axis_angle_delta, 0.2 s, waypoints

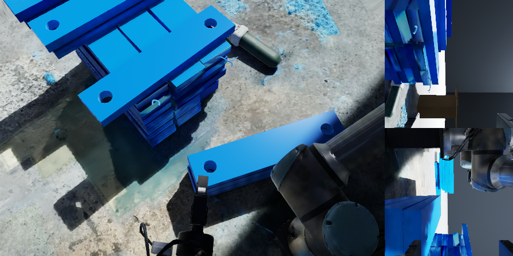R 157 -721 231, 28 96 0, 0 0 100, 88. L 264 -114 399, 75 -67 -1, 0 -1 100, 87. Camera 121 13 1100, 34 -24 -91, -57 -82 0

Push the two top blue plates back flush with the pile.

done
